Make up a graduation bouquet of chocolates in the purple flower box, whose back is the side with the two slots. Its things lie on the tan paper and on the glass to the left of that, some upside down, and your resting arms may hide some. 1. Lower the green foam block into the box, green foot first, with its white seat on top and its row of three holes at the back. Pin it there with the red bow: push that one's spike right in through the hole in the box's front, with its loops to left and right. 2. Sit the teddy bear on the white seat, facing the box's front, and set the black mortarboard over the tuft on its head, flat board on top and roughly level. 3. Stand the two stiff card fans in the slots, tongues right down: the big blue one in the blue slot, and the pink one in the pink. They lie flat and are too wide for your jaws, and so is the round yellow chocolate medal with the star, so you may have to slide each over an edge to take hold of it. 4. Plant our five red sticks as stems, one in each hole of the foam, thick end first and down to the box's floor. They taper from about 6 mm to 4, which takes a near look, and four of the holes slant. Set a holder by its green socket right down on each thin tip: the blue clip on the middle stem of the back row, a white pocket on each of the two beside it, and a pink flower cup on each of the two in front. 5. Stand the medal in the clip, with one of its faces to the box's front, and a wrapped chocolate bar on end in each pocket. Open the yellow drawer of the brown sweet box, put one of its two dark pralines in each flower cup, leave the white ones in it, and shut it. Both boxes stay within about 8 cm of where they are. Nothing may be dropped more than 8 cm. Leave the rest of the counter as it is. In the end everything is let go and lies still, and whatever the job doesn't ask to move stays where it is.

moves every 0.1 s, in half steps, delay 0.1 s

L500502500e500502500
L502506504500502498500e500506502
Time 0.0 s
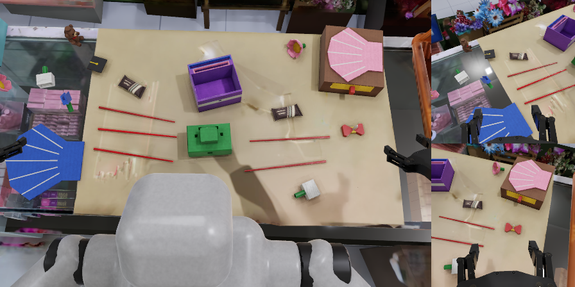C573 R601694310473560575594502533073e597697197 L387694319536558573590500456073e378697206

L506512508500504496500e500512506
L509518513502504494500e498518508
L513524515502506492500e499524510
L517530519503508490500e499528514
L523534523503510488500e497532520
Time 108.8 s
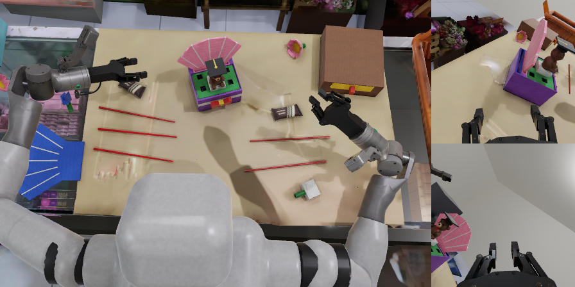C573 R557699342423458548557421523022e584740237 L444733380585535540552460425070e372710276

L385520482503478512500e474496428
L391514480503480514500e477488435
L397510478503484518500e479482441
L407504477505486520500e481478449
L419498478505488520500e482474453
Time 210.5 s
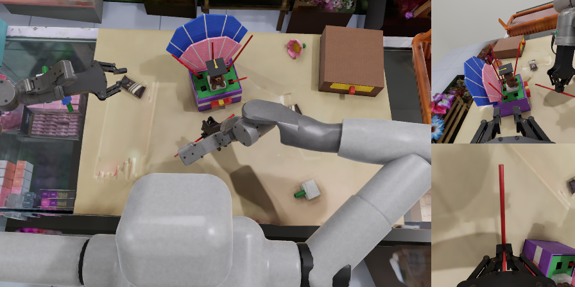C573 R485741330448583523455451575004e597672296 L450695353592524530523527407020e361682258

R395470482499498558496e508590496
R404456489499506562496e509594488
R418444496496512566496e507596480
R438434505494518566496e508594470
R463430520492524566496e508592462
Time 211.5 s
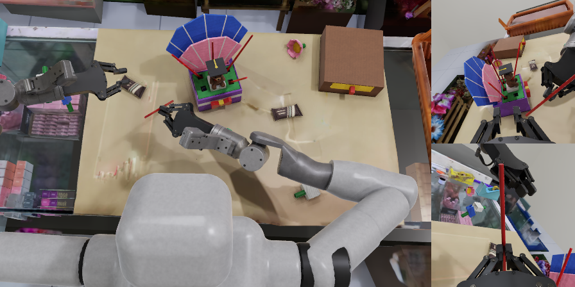C573 R467709342416497554548450572004e600712281 L450695353592524530523527407020e361682258

R584486549488540539496e505544440
R582498540488538533496e503536444
R578504534491534528496e503528450
R567510524491526522496e502520458
R553510517493520514496e504512468
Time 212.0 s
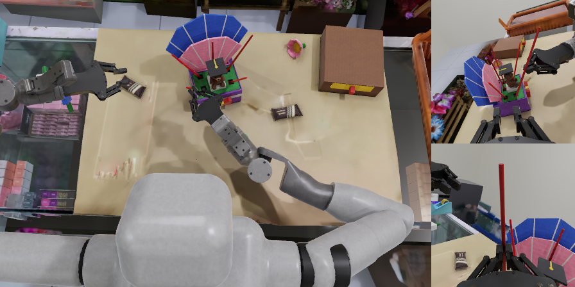C573 R487707352440482578579474555004e600721269 L450695353592524530523527407020e361682258

R532508508496512508496e503508480
R512502501e501502490
R504500500
hold
hold
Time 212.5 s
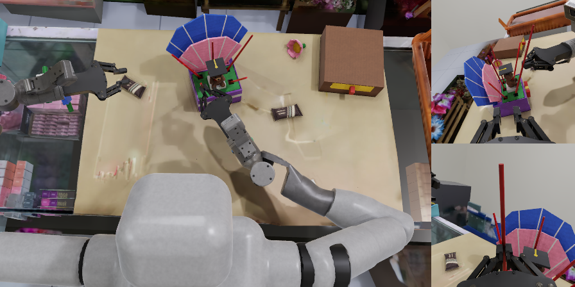C573 R491708353445481581583478551004e601722266 L450695353592524530523527407020e361682258

hold
hold
R502504500e500500498
R500512500500502498496e498502498
R498516500e498502500
R496512500e498502500
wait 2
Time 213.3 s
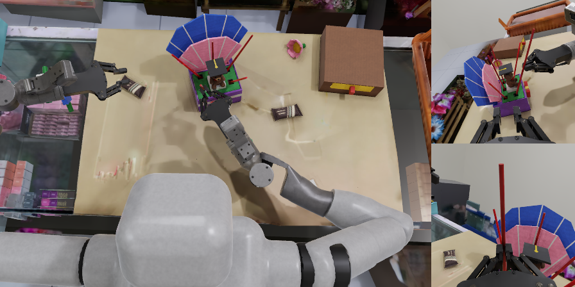C573 R491710353445482582583477551004e600723266 L450695353592524530523527407020e361682258

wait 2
R500502500
R500504502
R500506502
R498506502
R498506500
R498506500
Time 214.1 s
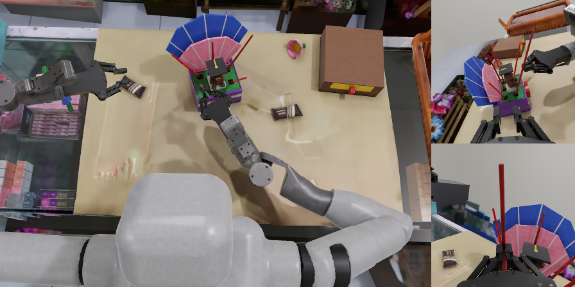C573 R491711354446482582583477550004e600723266 L450695353592524530523527407020e361682258

R498508500
R498508502
R498508502
R498508500
R498508500
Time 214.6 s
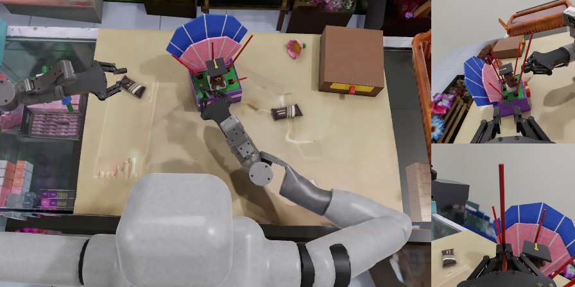C573 R491712354446481582583477550004e600723266 L450695353592524530523527407020e361682258

R500508502
R500506500
R498506500
R498506500
R498508502
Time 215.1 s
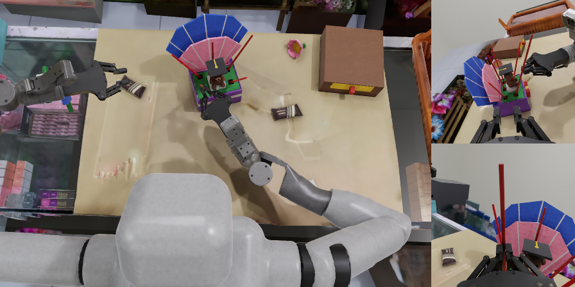C573 R491713355446482582583477550004e600724266 L450695353592524530523527407020e361682258

R498508502
R498508502
R498506500
R500506500
R500504498
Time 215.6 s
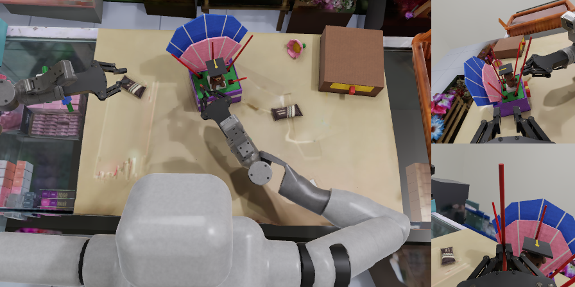C573 R491714356446481582583477550004e599724266 L450695353592524530523527407020e361682258

hold
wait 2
R498514504
R498524508
R499530512
R499530512
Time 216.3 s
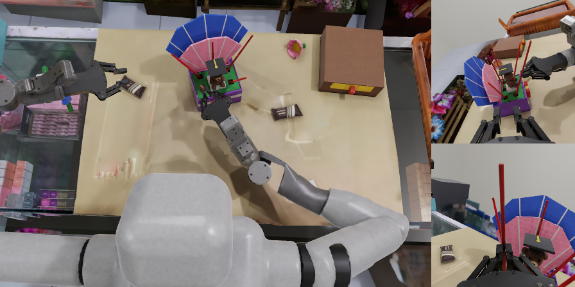C573 R491718357445481582583477550004e598725266 L450695353592524530523527407020e361682258

R499528512
R499528512
R499528512
R499526512
R497526512
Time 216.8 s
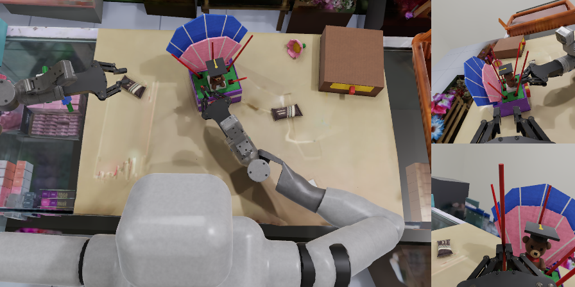C573 R491724360445482582583477550004e597727266 L450695353592524530523527407020e361682258

R497526512
R500518508
R500516506
R500516506
R500512500500498500516
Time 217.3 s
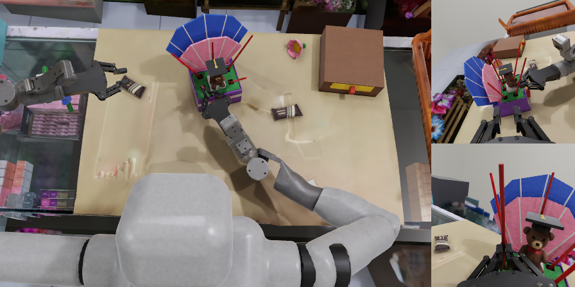C573 R491729362445482582583477550004e595728267 L450695353592524530523527407020e361682258

R502506496500498500516
R502504496500500498513
hold
R507502488
R515504481
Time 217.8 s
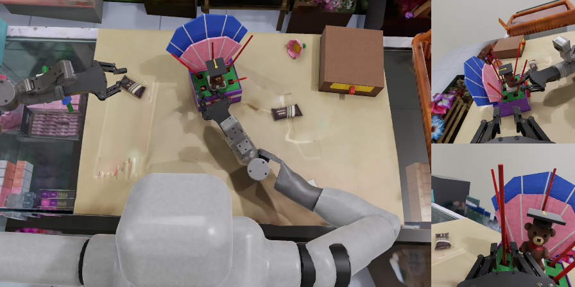C573 R491730361445482581583476551019e596727266 L450695353592524530523527407020e361682258

R513504483
R515498487496498500500
R521492487496496498500
R525488487496496498500
R525488489496496498500
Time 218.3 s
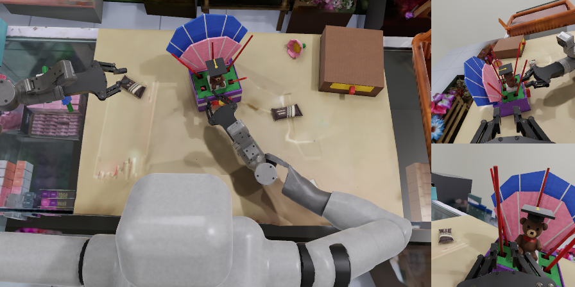C573 R496729357443485581582477553019e601722263 L450695353592524530523527407020e361682258

R525488487496494498500
R516490493
R540470494490490491500
R567450492483482487500
R588430495485478483500
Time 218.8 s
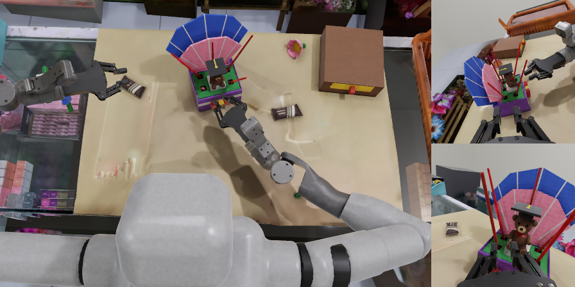C573 R505725354435495576575479563019e609709257 L450695353592524530523527407020e361682258

R585430493485478483500
R587428493487480483500
R587432493485478483500
R588434495485478483500
R592432499485480483500
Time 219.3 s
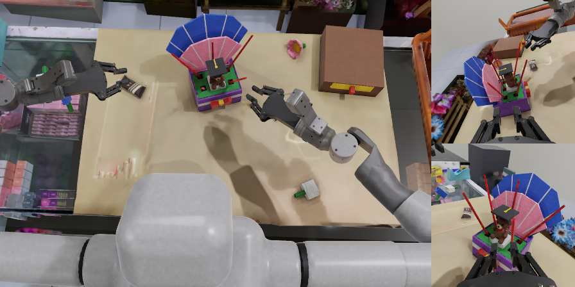C573 R525710350420517558556484581019e618681246 L450695353592524530523527407020e361682258

R558456505493492490500
R526478509
R502496502
hold
hold
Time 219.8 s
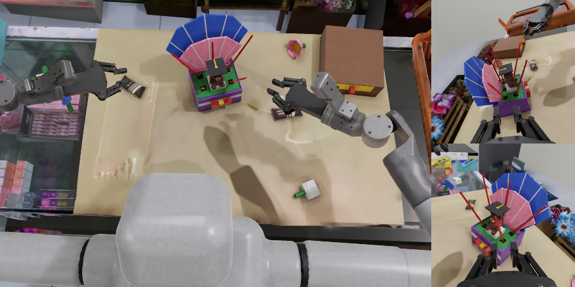C573 R532705351419522554552484584019e618675242 L450695353592524530523527407020e361682258

hold
L500502500502500502500e500500500
L500508502508502506500e500500504
L500518504513506513500e501500510
L502530506517512519500e503500518
L498540508523516523500e503498524
L495550510526518529500e504494528
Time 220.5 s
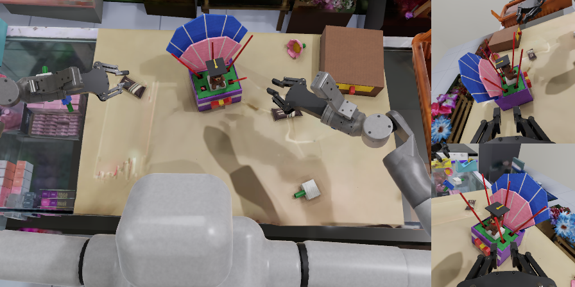C573 R532705351419522555552484584019e618675242 L450702354591533527511542410020e362682261

L489560509528522536500e506490530
L483568509530528542500e506488534
L469576510529530548500e508484534
L457580510529532552500e510480535
L441580513527534558500e510476533
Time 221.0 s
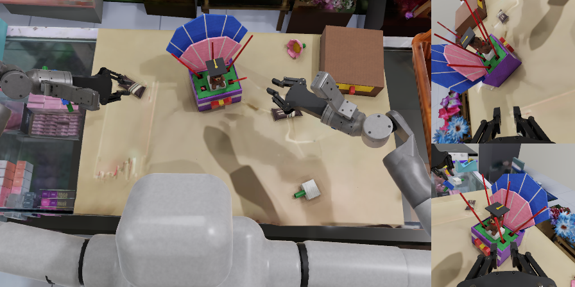C573 R532705351419522555552484584019e618675242 L444721356577562518469560427020e364679269

L423578514523536561500e512472533
L405568517521534563500e512468529
L389556520517532563500e513466525
L381540520513530563500e513466521
L375526519511528561500e513466517
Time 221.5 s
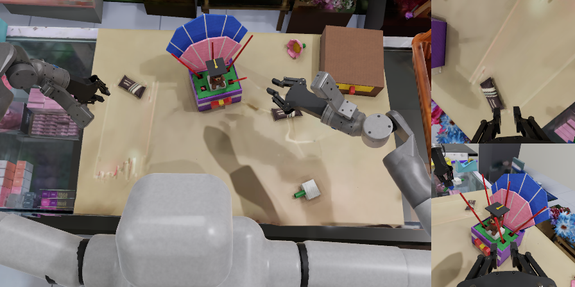C573 R532705351419522555552484584019e618675242 L418739360536593513420537454020e367672276

L379510518507524554500e511468513
L387498516505518548500e511470511
L405492515504514540500e510476507
L427488510500510530500e508482506
L456490506499506518500e504488504
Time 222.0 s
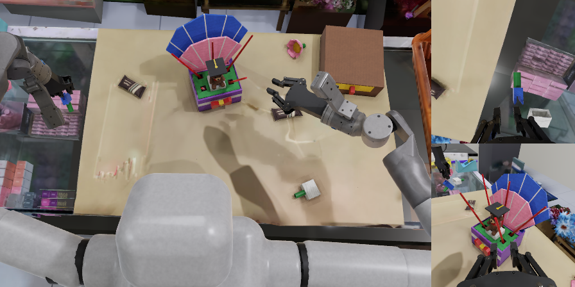C573 R532705351419522555552484584019e618675242 L391739364499599514405503470020e369665278

L482494503500502508500e502494500
L496498500
hold
hold
hold
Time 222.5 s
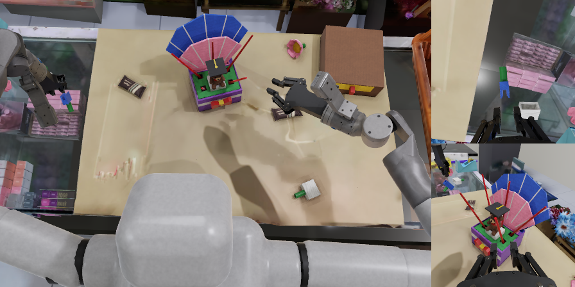C573 R532705351419522555552484584019e618675242 L389739364496599513404500470020e369664279

L500512500500500500513
L500524502500500500513
L500532502500500500509
L500532502
L502532500
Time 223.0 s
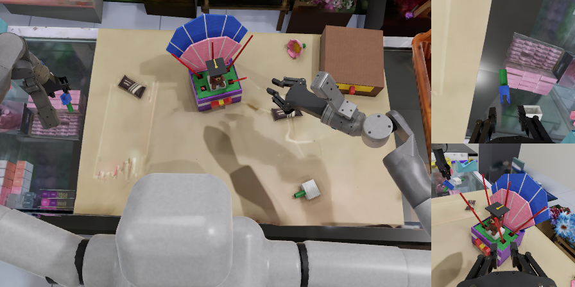C573 R532705351419522555552484584019e618675242 L389744365495599514404499470032e369665280

L502520500
L502520500
L500524504
L500530502
L500524502
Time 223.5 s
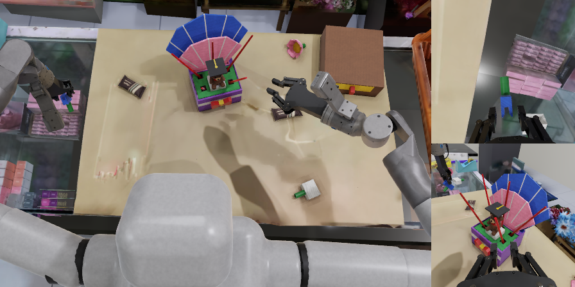C573 R532705351419522555552484584019e618675242 L389750365495599514404499471032e370667281

L500522504
L498524506
L498518504500500500486
L498510500500500500486
L500504502500500498478e496512500
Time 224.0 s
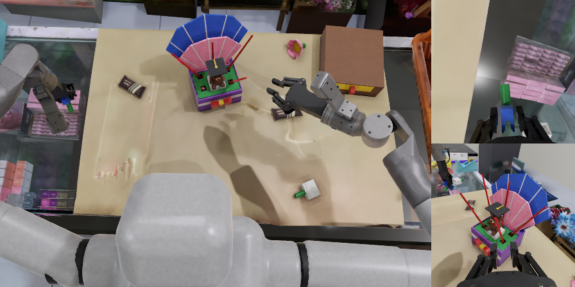C573 R532705351419522555552484584019e618675242 L389754366495599514404499471021e370668282

L500502502500500498486e496512500
L498502500500500500492
L498502498500500500492
L498502498500500500492
L498482500
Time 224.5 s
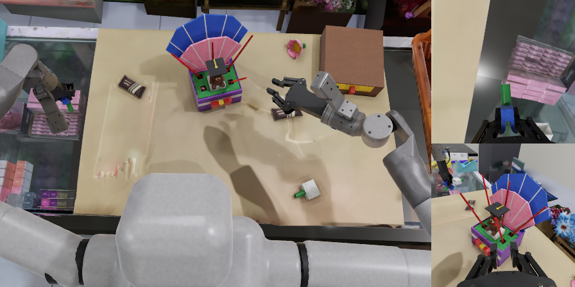C573 R532705351419522555552484584019e618675242 L389754366496599514404500471015e370669282

L498462502
L476442533514500507490
L453432564525500511490
L444430575529498512490
L442430577529498512490
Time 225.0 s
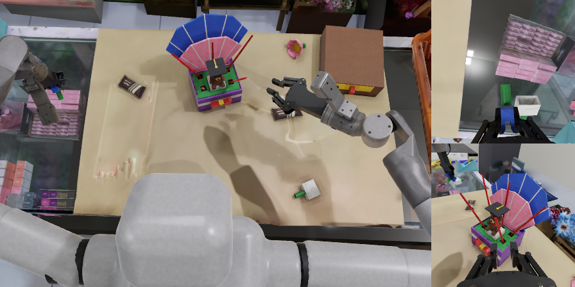C573 R532705351419522555552484584019e618675242 L381742376489596527404497471015e369668281

L442430579529498512490
L442428579531498512490
L467456546518500505490
L491486514
hold
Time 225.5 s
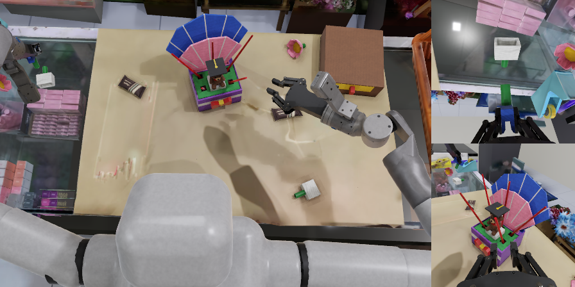C573 R532705351419522555552484584019e618675242 L371729389482588543405495470015e370667281

hold
hold
L504496504502500500490e500500500
L517492515506504498490e502498504
L538484530510508497490e506492508
L560474543512514495490e511488515
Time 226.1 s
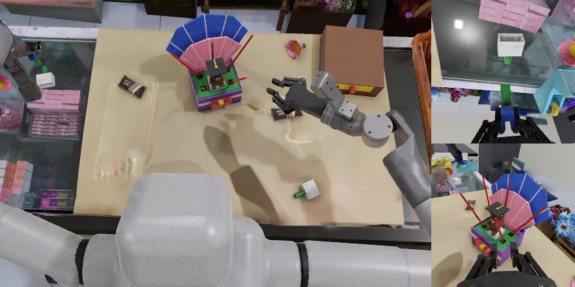C573 R532705351419522555552484584019e618675242 L374728392485587547404498472015e371666282

L577464552516520493490e513484519
L593454561523524491490e517482521
L609448562525528491490e519480523
L629442559525534491490e523476525
L645436556525538489490e527474527
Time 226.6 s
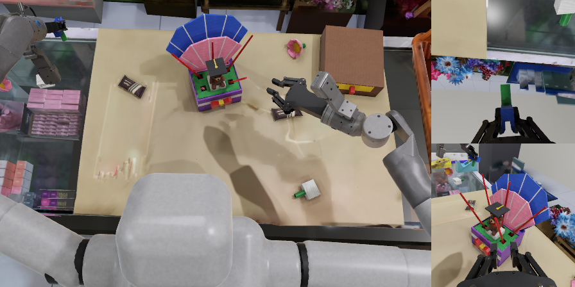C573 R532705351419522555552484584019e618675242 L400716408504576564401509496015e375662287

L658430545527544489490e531474528
L667428531526548491490e531472528
L674430513524550493490e535472526
L681434494522554493490e537470526
L678440473520558495490e537472524
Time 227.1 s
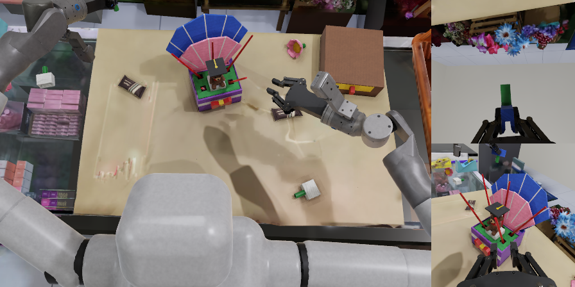C573 R532705351419522555552484584019e618675242 L444698414541559570410514541015e383655294

L671448457518558497490e537472522
L659458440516556499490e537474520
L646468428514556501490e535474518
L629478419510554503490e535476516
L609488418508550504490e533478514
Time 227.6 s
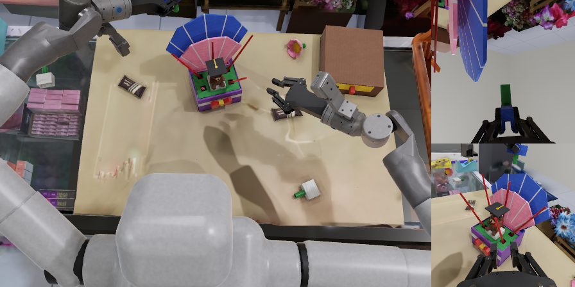C573 R532705351419522555552484584019e618675242 L483688399573550547442507581015e391649299

L590494419506546504490e529482512
L570500426504538504490e526484509
L551502439504530504490e520488505
L535502454502524504490e516490505
L520502471500514502490e510494503
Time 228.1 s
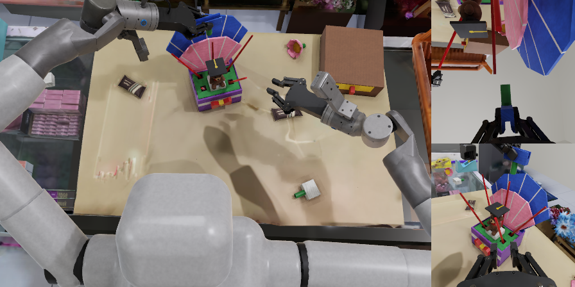C573 R532705351419522555552484584019e618675242 L500687381583551523472503596015e397646301

L506500492e504498500
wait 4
L500504500
L500506500
L498508500502500500490
L498508500
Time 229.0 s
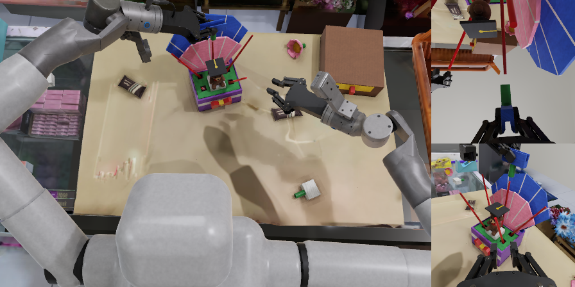C573 R532705351419522555552484584019e618675242 L501688380583551522474502596015e398645301

L496508502
L498508502502500498490
L496508502
L496510500
L496508502
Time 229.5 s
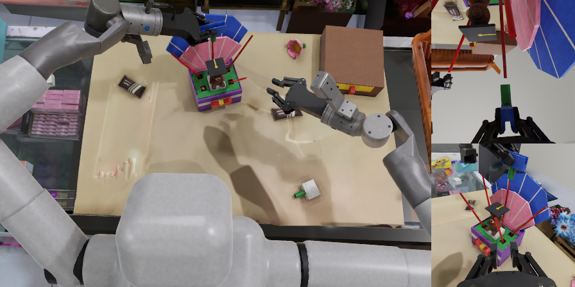C573 R532705351419522555552484584019e618675242 L501689380584550522474501597015e397646301

L498508502
L498508502
L498508502
L498508502e494512504
L498508502e494512504
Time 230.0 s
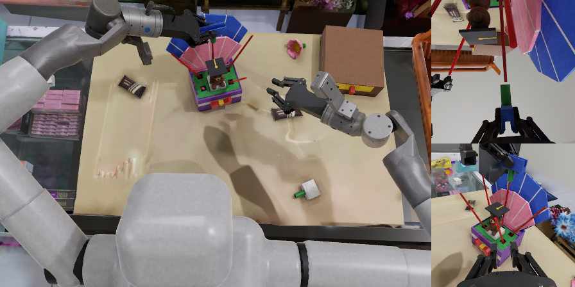C573 R532705351419522555552484584019e618675242 L501691380583551522474500597015e397647302

L498506500
L498506500
L498504502
L500504502
L500506502
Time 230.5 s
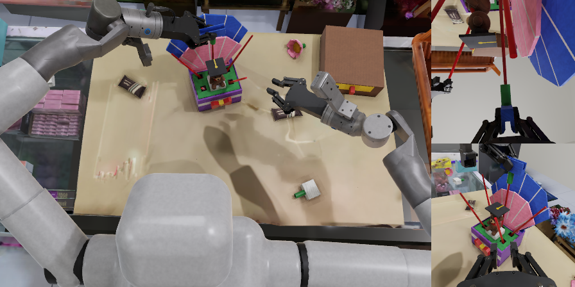C573 R532705351419522555552484584019e618675242 L501692380583550522474501596015e396648302

L500508502
L498508500
L498508500
L498508502
L498506502
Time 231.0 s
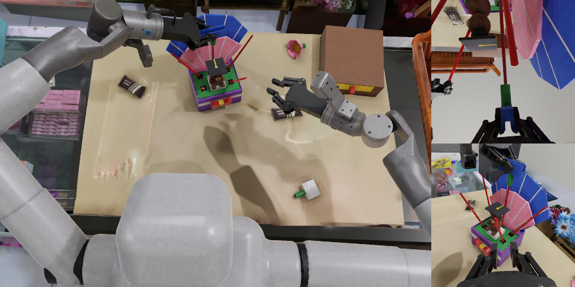C573 R532705351419522555552484584019e618675242 L501693380584550522474501597015e396649302

L498504502
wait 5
L500510500
L500520500
L500522500
L500518500
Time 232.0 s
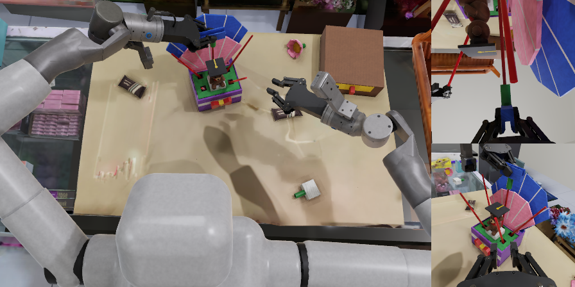C573 R532705351419522555552484584019e618675242 L501696380583550523474501596015e396649303

L498508498500502500519
L494500498500502500519
L496498500500500500516
L498498502
L490492497
